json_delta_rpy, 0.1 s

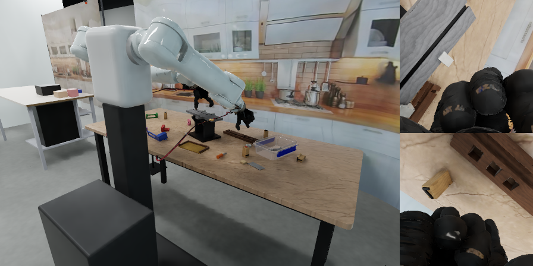R 621 -231 67, 0 0 -100, -97 24 0, 63, tips -29 -113 197, -27 -191 196, 6 -121 123, 17 -127 123, 27 -118 106. L 506 15 195, 11 35 -93, 94 -35 -2, 83, tips -40 92 196, -36 190 200, 3 115 136, 20 117 137, 33 114 113. Camera -528 -766 485, 75 57 -34, 60 -80 0

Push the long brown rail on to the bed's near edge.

{"right": {"grip": 0.65}, "left": {"grip": 0.89}}
